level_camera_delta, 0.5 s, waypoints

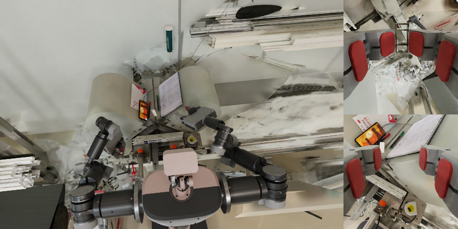R 30 1038 720, -44 62 65, 83 0 56, 71. L -392 1357 590, 3 100 0, -44 2 -90, 16. Camera 1428, -2 83 56, 100 3 0

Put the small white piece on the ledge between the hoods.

R500500500500500500501 L534456519502459492499
